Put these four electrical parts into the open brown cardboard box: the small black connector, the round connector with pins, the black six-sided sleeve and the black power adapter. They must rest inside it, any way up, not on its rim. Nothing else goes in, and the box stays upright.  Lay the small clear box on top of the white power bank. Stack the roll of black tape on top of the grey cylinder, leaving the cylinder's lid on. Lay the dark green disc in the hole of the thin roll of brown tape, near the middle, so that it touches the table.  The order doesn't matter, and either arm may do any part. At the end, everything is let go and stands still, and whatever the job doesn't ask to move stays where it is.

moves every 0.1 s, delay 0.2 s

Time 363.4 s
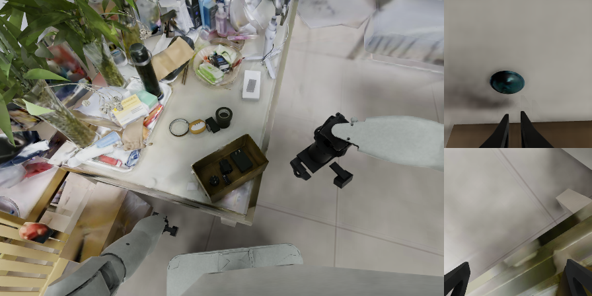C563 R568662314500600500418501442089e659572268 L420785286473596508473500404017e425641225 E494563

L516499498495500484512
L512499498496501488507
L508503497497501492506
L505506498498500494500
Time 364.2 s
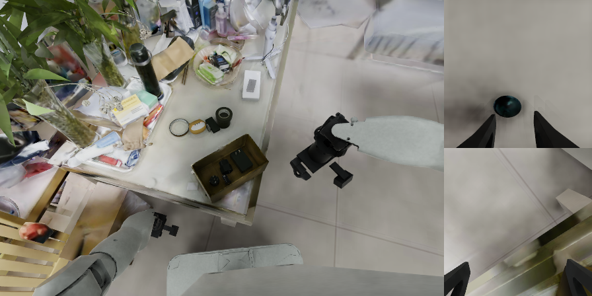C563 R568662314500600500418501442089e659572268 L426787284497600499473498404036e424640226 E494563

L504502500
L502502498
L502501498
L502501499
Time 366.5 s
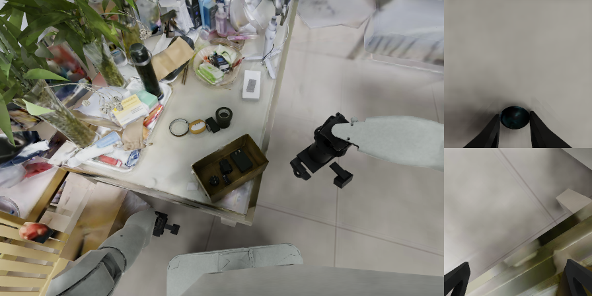C563 R568662314500600500418501442089e659572268 L427789285500600499473499404027e428641229 E494563

L502502501500500500495
L502502501500500500495
L502501500500500500509
L502499500
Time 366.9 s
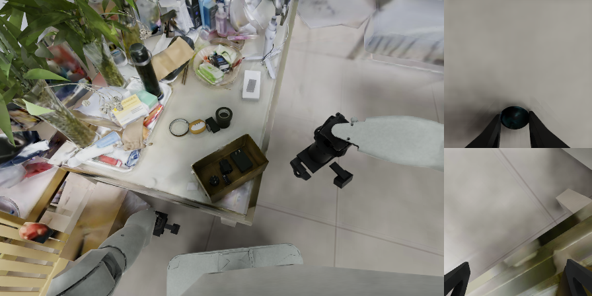C563 R568662314500600500418501442089e659572268 L427789285499600499473499404027e428641229 E494563

L500497500
L497495501
L491498498
L489500497
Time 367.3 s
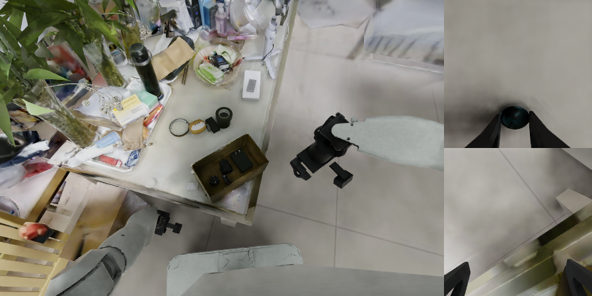C563 R568662314500600500418501442089e659572268 L430788286501600500471500404027e428641229 E494563

L492501498
L493501499
L494501500
L494501500
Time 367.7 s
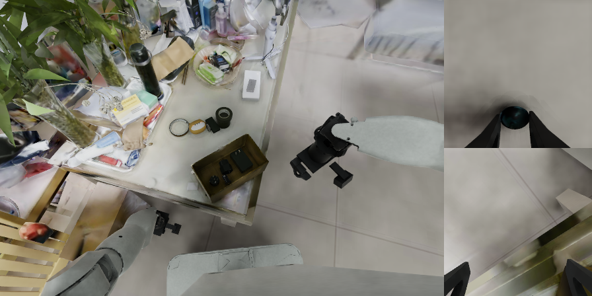C563 R568662314500600500418501442089e659572268 L429787285501600499472500404027e426640228 E494563

L495501500
L496501500
L498501500
hold
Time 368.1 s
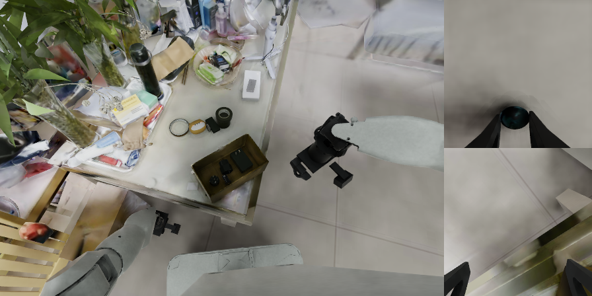C563 R568662314500600500418501442089e659572268 L427787285500600499472499404027e426640228 E494563

hold
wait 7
L493500501502500505500
L486498501503500509500
L480499499504501514500
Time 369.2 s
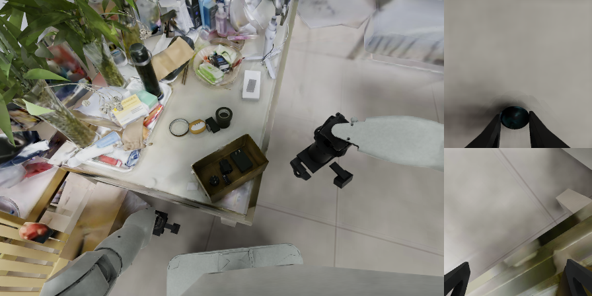C563 R568662314500600500418501442089e659572268 L426786286495600501474500404027e425640227 E494563

L476501497505501518500
L479502496505501518500
L484502498504501516500
L490503500503501513500
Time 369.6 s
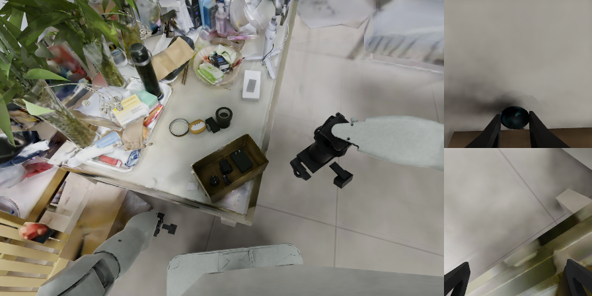C563 R568662314500600500418501442089e659572268 L415785285471595508474500404027e425640226 E494563

L495503501503501510500
L497503502503501507500
L497503501502501506500
L497502500501501505500
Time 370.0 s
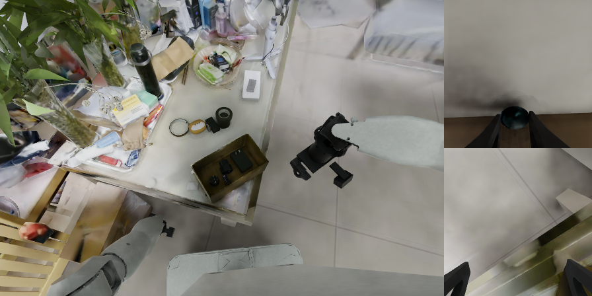C563 R568662314500600500418501442089e659572268 L412786284459591511474500404027e428642225 E494563

L499502502501502503500
L500502504
L498502503
L498502503
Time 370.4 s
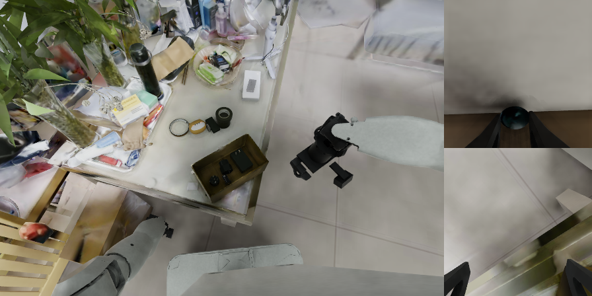C563 R568662314500600500418501442089e659572268 L410786284455588512473499404027e430642226 E494563

L499502503
L499502503
L500502503
L500500503
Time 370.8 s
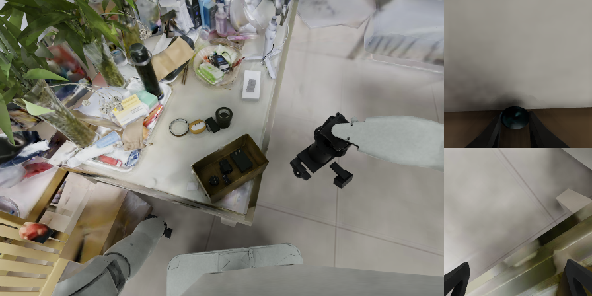C563 R568662314500600500418501442089e659572268 L409786284454588512473500404027e429642226 E494563

L500498503
L500497502
L498497501
L498497501
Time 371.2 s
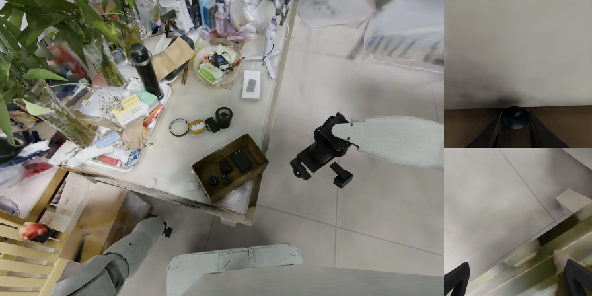C563 R568662314500600500418501442089e659572268 L409785285455588513473500404027e428641226 E494563

L497496501
L497496501
L496496500
L496499499
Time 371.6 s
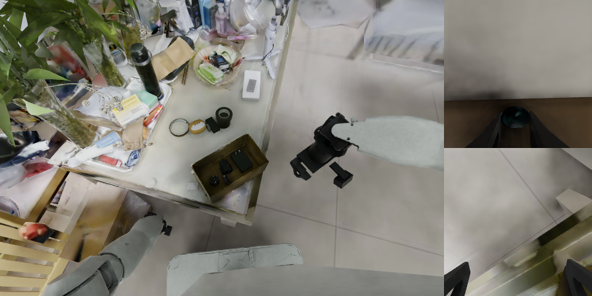C563 R568662314500600500418501442089e659572268 L409782287455588513473501404027e425641225 E494563

L497501499
L498501500
hold
L497502499
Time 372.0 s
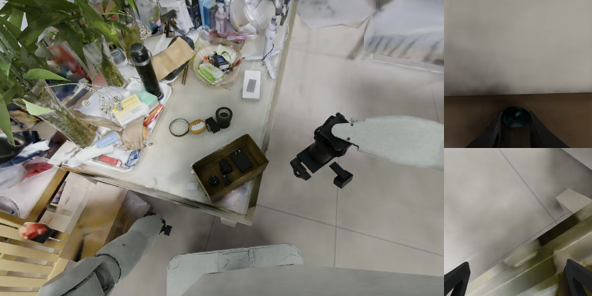C563 R568662314500600500418501442089e659572268 L409782287455588513472500404027e424640225 E494563

L497502499
L499501500
hold
L498502500
L497502499
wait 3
L510507497499500497500
L520513496498500494500
L524514493497500487500
L528511494496500481500
L523507495495501480500
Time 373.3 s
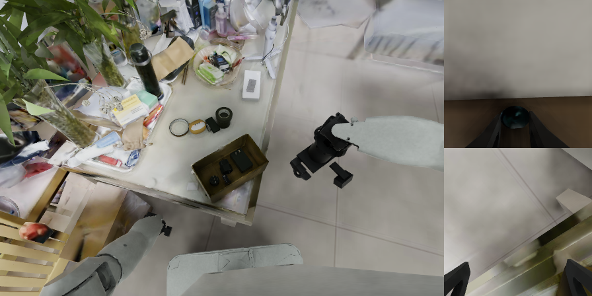C563 R568662314500600500418501442089e659572268 L414785285464593511473501404027e423640224 E494563

L515505495495501481500
L514504497497500483495
L513504498497500486495
L514504497497501489495
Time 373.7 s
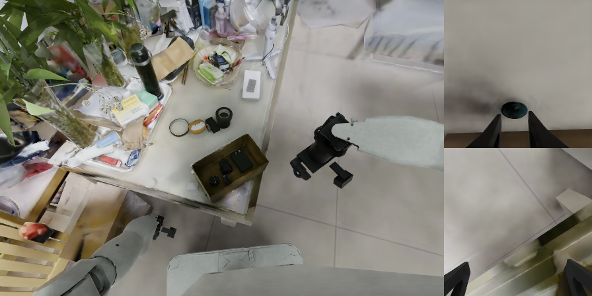C563 R568662314500600500418501442089e659572268 L419786284485599507472502404023e422639223 E494563

L500500500500500500495
L500500500500500500495
L502501499499500498495
L504502498499500497495
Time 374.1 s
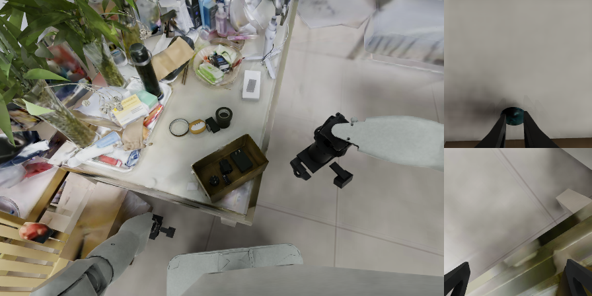C563 R568662314500600500418501442089e659572268 L419786283489599505472502404015e420639223 E494563

L506502499500500498495
L506502500500500498495
L505503499499500498495
L506502500
